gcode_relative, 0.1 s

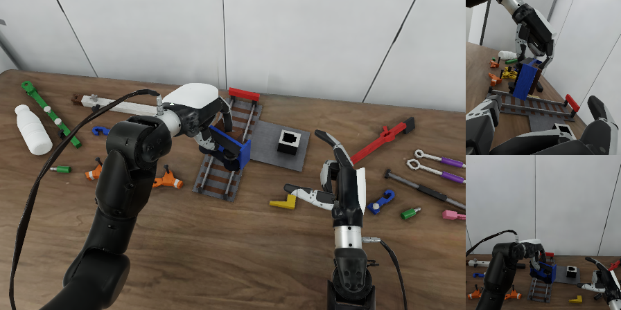R 502 -142 135, 40 92 2, 85 -38 36, 101, tips -16 89 179, -14 218 169, -12 129 110, -34 125 105, -51 127 109. L 540 24 124, -22 -46 -86, 89 -45 2, 30, tips 53 130 170, 49 182 163, 41 132 105, 62 128 97, 78 128 96. Camera 170 -50 759, 46 6 -88, 12 -99 -1

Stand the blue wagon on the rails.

T1 G91 G1 X0.0 Y0.0 Z0.0 A0.0 B0.0 C0.0 S100.4
T2 G91 G1 X0.0 Y0.0 Z0.0 A0.0 B0.0 C0.0 S0.0
